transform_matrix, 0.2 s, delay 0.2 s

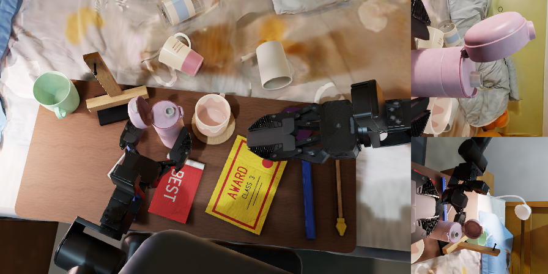R 317 -46 357, -8 88 -47, 100 9 0, 0. L 398 133 177, 95 -28 -12, -28 -96 0, 79. Camera 164 24 925, 26 3 -97, 10 -99 0
right matrix: -0.037 0.996 -0.079 0.317 0.468 0.087 0.879 -0.046 0.883 -0.004 -0.469 0.357; gripper: 0.000
left matrix: 0.110 -0.282 0.953 0.398 -0.036 -0.959 -0.280 0.133 0.993 -0.004 -0.116 0.177; gripper: 0.079

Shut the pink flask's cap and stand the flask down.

right matrix: -0.038 0.996 -0.079 0.317 0.468 0.088 0.879 -0.046 0.883 -0.003 -0.470 0.357
left matrix: 0.121 -0.207 0.971 0.396 -0.022 -0.978 -0.206 0.127 0.992 0.004 -0.123 0.176; gripper: 0.032
